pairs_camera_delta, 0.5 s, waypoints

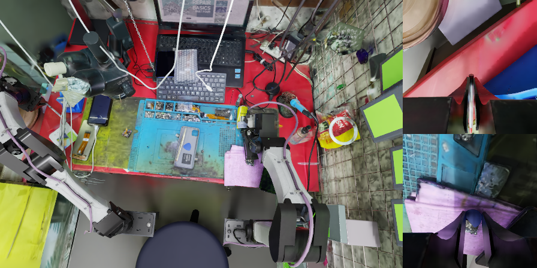R 188 72 881, -4 0 100, 99 -13 4, 23. L -614 -125 899, -22 -17 96, 61 -79 0, 5. Camera 885, 1 -29 -96

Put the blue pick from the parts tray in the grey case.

R: position x=+0 y=-6 z=-13 rotation rx=-0.2 ry=-0.3 rz=+0.1 grip=-8 | L: grip=-5
